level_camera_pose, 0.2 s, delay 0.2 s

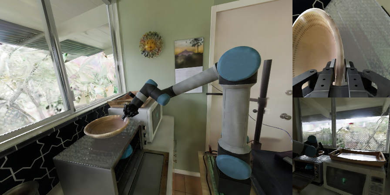R -160 281 669, -67 71 -20, 51 64 57, 14. Camera 597, -2 22 97, 100 7 0
R460570417433571480551564557014

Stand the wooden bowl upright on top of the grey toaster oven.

R460573417433571480551564557045
